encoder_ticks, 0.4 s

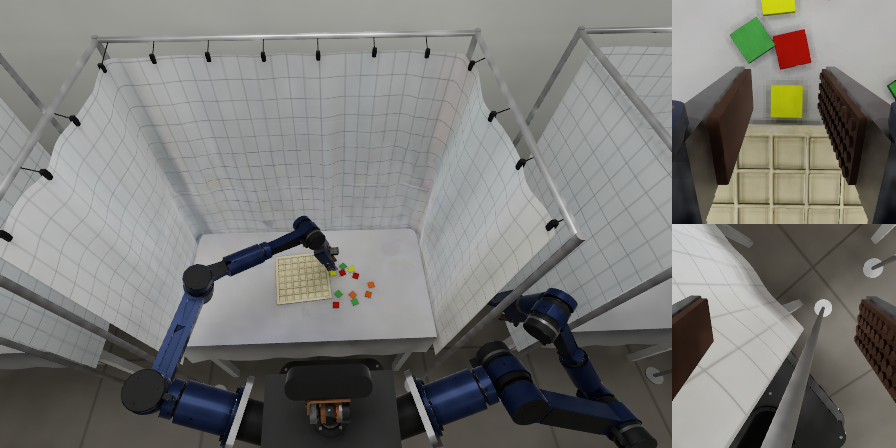R joints 63 -45 -148 -64 -126 -92, 234 -501 303, 28 1 -96, -64 -74 -20, 63. L joints -6 87 -47 -112 63 28, 521 -24 80, 3 -32 -95, -99 -10 0, 31. Camera -118 -6 1337, 55 -2 -83, -4 -100 0
2762,1537,363,1321,615,999,63,1985,3042,1508,778,2761,2368,31

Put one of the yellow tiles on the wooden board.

2762,1537,363,1321,615,999,63,2035,3057,1517,805,2728,2388,32
